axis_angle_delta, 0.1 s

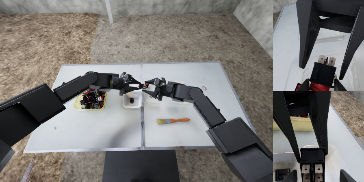R 519 -16 160, 38 88 -29, 91 -30 30, 44. L 518 20 168, 13 -91 -39, -96 -1 -29, 25. Base. Camera 220 27 640, 49 1 -87, 0 -100 -1

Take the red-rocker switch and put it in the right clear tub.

right position: 0.0 0.1 -0.1; gripper: 4.5
left rotation: -0.70 0.67 -0.23 0.1; gripper: 2.2
base: 0.0 0.0 0.0
